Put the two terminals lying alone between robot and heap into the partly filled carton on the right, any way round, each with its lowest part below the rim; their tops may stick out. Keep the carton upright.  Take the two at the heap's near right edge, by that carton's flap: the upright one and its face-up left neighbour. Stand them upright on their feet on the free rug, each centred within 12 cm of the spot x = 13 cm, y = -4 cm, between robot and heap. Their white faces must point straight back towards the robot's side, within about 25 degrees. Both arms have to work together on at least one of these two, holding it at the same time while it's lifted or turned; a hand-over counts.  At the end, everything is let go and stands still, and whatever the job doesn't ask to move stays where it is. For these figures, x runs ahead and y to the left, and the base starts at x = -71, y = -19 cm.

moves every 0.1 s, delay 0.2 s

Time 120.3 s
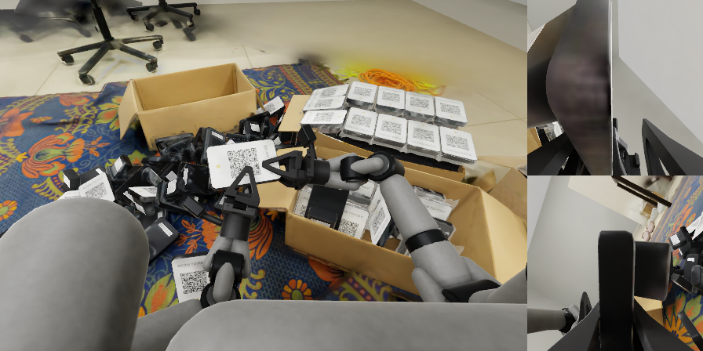C547 R501600350401486499486590542019e577597275 L493597346517458589513411456049e428587250

R500497500 L499505500
L499504500
L497510487
L494515473
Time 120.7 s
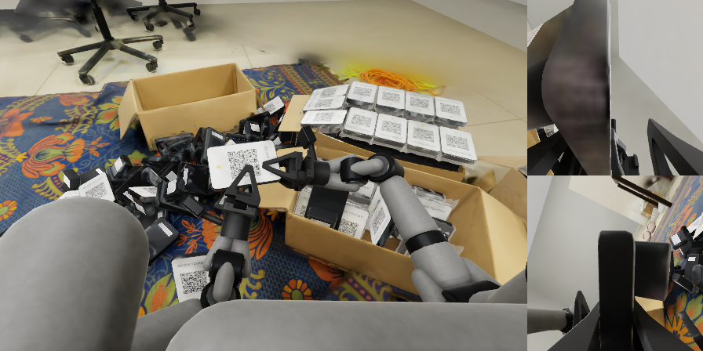C547 R501600350401485499486590541019e577597275 L493597346517459589513411456053e428587249

L494514477
L495513476
L494511471
L495513477
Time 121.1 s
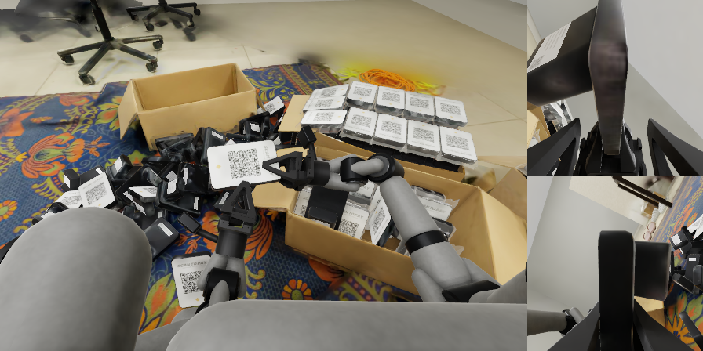C547 R501600350401485499486590541019e577597275 L491602339517459590513411457053e426586245

R498505497503496496490 L489511478
R497509493506491492490 L481505475
R497508494506491492490 L480509476
R499507495506492492490 L478509477
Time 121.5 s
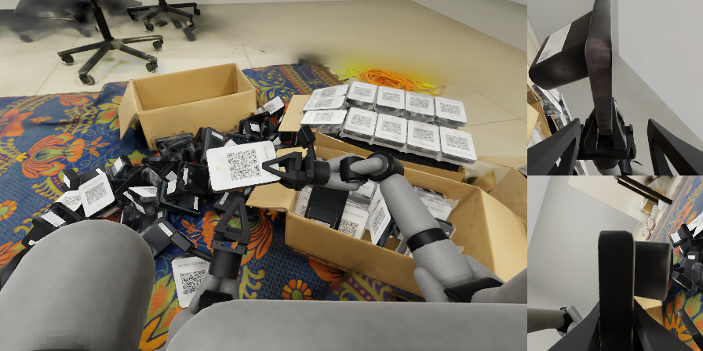C547 R500601349401490492487589544019e579595277 L487605328518458589512411456053e423583239

R499511494506492491490 L474504476
R498511493506492492490 L475505476
R498511493507490491490 L486506485
R497513491508488488490 L495503495
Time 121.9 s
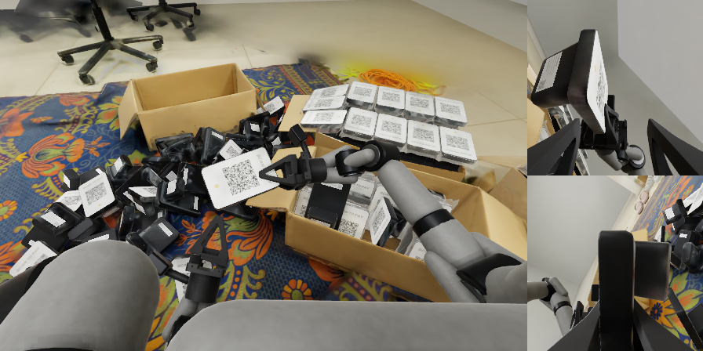C547 R499604346402501481492586550019e583588282 L478607318517459589513411457053e418576235

R498513491509487487490
R499513492510487488490 L498499501
R498513492510487488490 L498499501
R497513492509487488490
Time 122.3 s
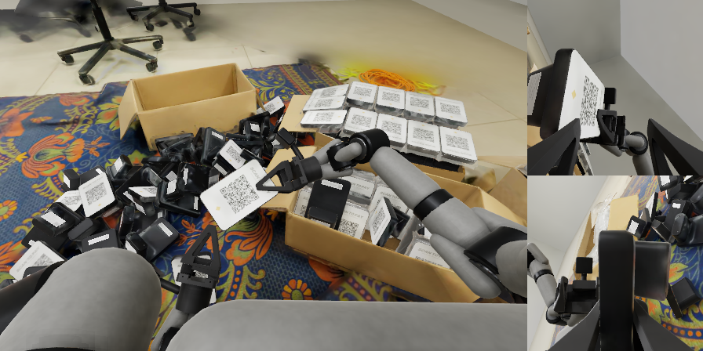C547 R498610342408518467496582557019e584581287 L477608317518460590513410457053e416574235

R498513492509487488490
R497512492510487488490
R495511492510487488490 Le499498506
R494510492510487489490 Le499498506
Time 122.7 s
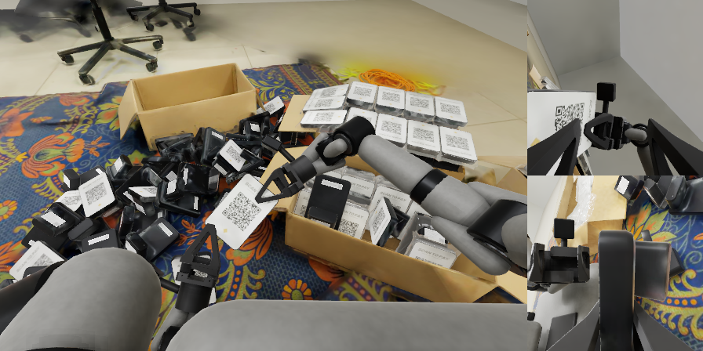C547 R498616338420539454498575566019e583573293 L477607317517459590513411457053e416574235

R494510492510487489490
R495512492509487488490 L500503499
R495513492509487488490 L500502500
R494511493510486489490
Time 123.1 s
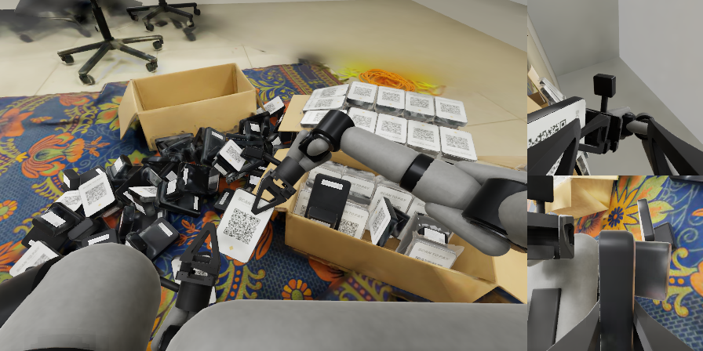C547 R496622334440559446497565576019e579566298 L477607317517459590513411457053e416573236

R494511493510486489490e483482511
R495511493510487488490e482481511
R494514495510488489490
R494516496510489490490
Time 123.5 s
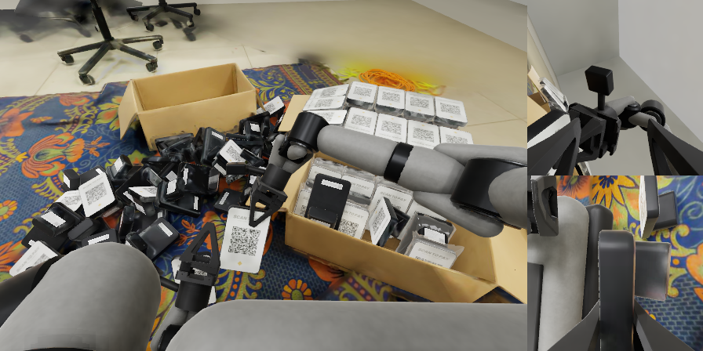C547 R495627330459572444492558581019e574561301 L477607318517459589513411457053e416573236

R494523494508491492490
R494528493506493493490
R494532494505495495490
R493533493503496497490
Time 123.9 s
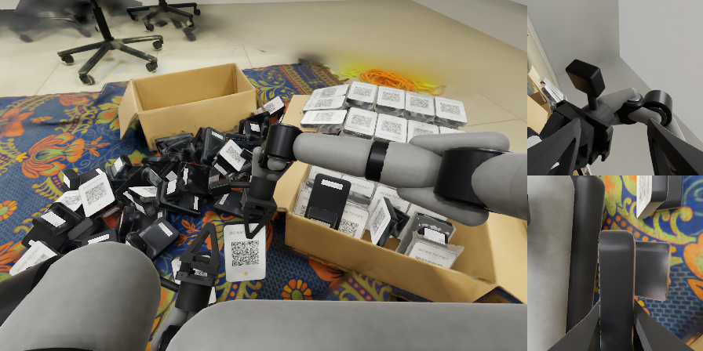C547 R494634327478582448487551585019e567558303 L477607317517459590513411457053e416573236

R495521495502498499490
R496518497
R497519499
R496520499
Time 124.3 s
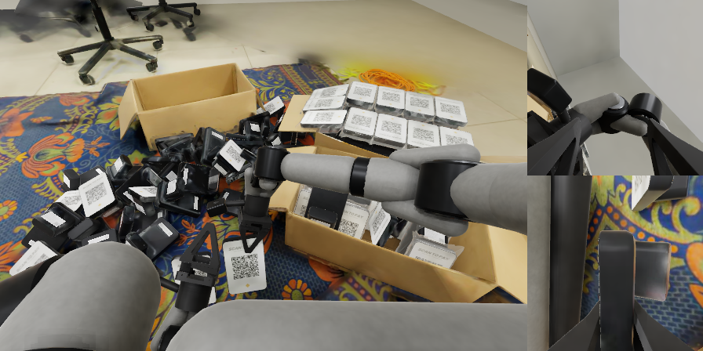C547 R493645324483584449486549586019e563563302 L477607317517459590513411457053e416573236

R497518497
R497510499 Le500498505
R497508500 Le500498505
R498509502
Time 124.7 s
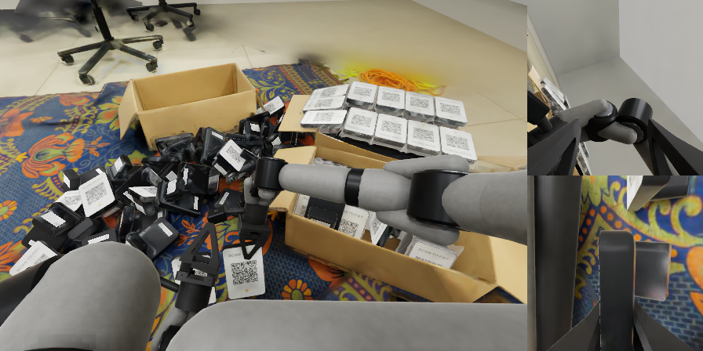C547 R492651323483584449486549586019e561566301 L477607317517459590513411457053e416573236

R498510501
R498510500
R497509501
R497509500
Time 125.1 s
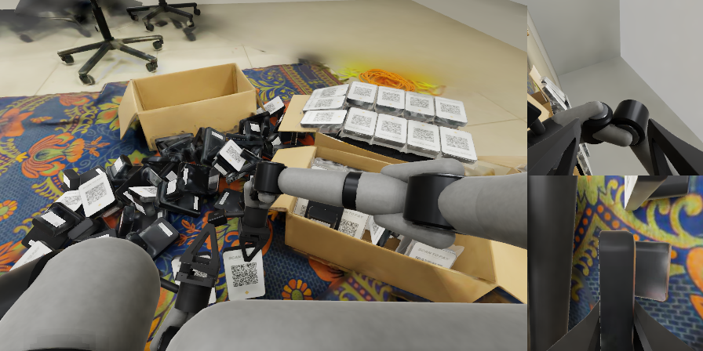C547 R492654323483584449485549586019e560567301 L477607317517460590513411457053e416572237

R498507501
R498504501
R498502502 L501502499
R498501502 L501502499
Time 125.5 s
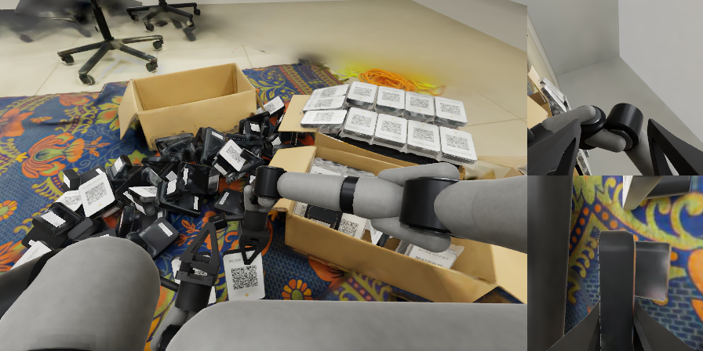C547 R492656322483584449485549586019e559568300 L477606318517459589513411456053e416572237

R498501502
R498502502
R498501501
hold
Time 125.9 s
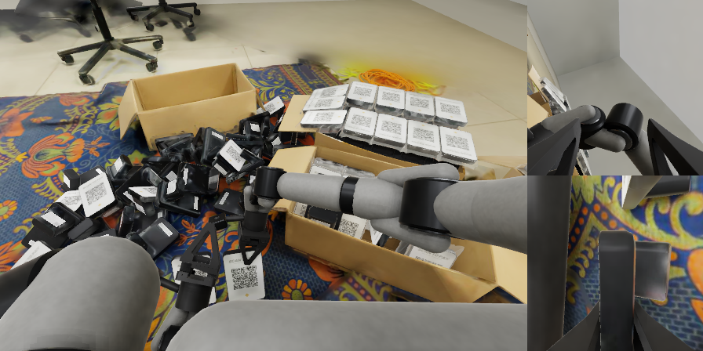C547 R492657323483585450485548586019e559569300 L477607317517459590513411457053e416572237

hold
hold
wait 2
R500501500500500500535
R500501500500500500535
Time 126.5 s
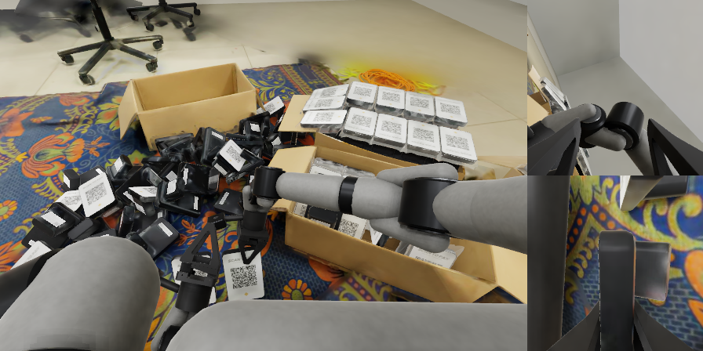C547 R492657323483585450485548586019e559568300 L477607317517459590513411457053e416572237

R500501500500500500530
R500501500500500500509
hold
hold
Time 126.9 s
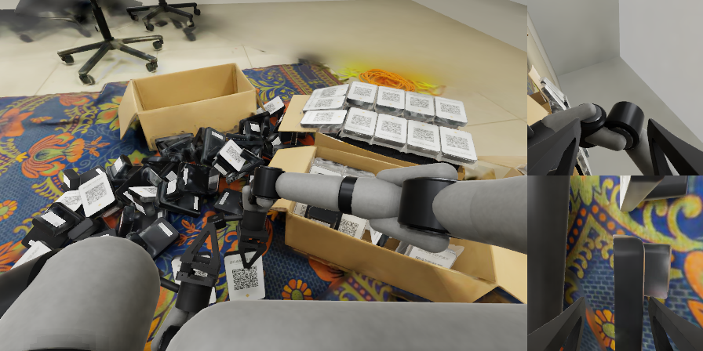C547 R491656323483585450485548586053e559568301 L477607317517459590513411457053e416572237

hold
R504484510
R508467520
R510456528
R512457529
R510477515
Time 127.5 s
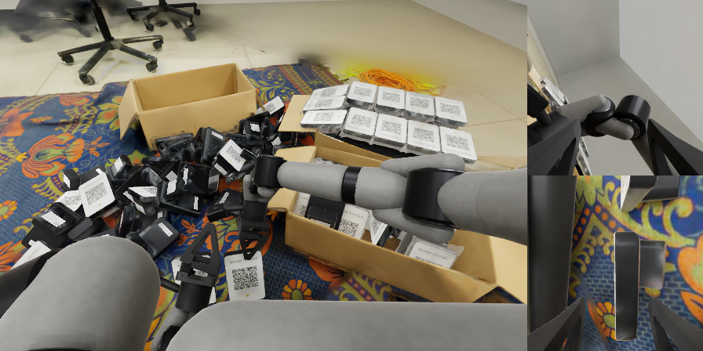C547 R493646329483585451484547587053e560564302 L477607317517459590513411457053e416572237

R506493505
R504502497
R503502496
R503502496
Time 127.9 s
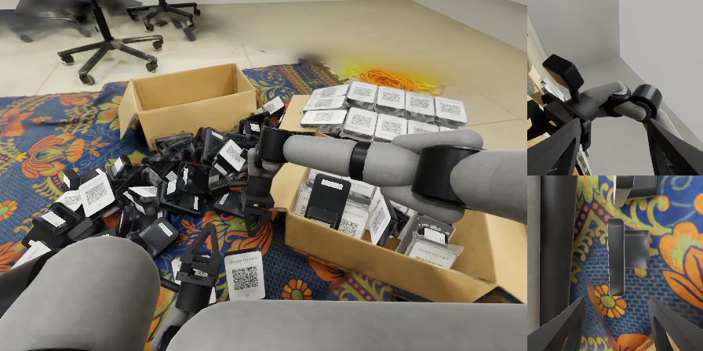C547 R494639335483586452485546587053e561558304 L477607317517459590513411457053e416572237

R503503496
R503503497
R502502498
hold
hold
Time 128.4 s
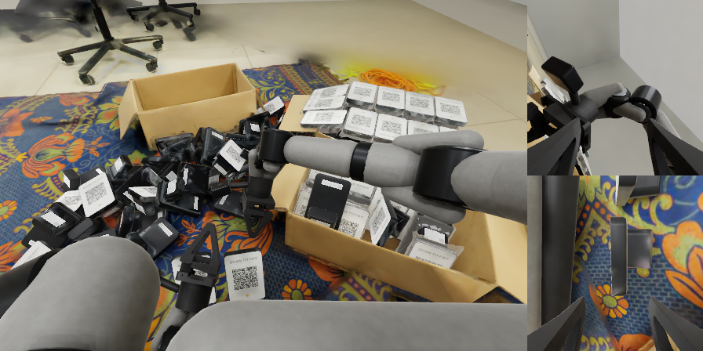C547 R495639334483585451485547587053e562558304 L477607317517459590513411457053e416572237

hold
hold
hold
hold
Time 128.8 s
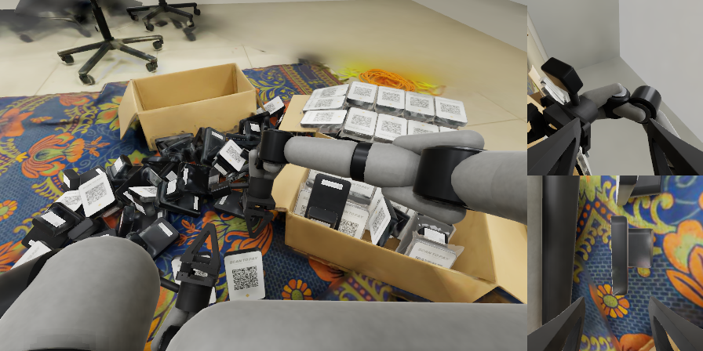C547 R495640334483585451485547587053e562558304 L477607317517459590513411457053e416572237

hold
hold
hold
hold
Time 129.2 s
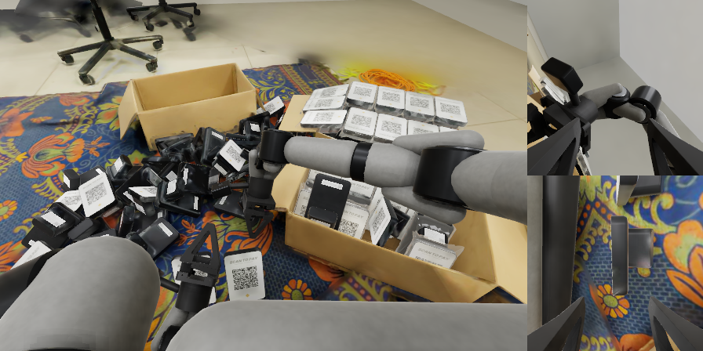C547 R495639334483585451485547587053e562558304 L477607317517459590513411457053e416572237

hold
hold
hold
hold
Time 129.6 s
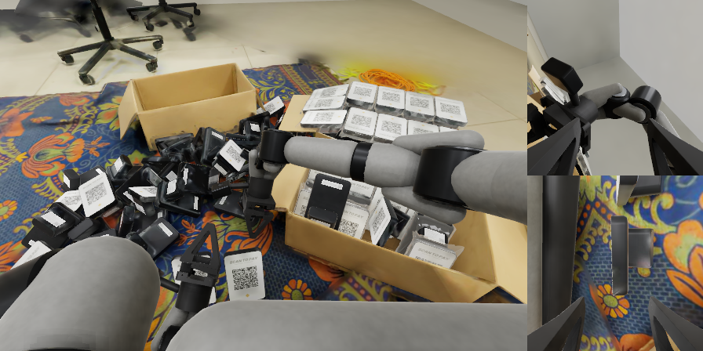C547 R495640334483585451485547587053e562558304 L477607317517459590513411457053e416572237

done
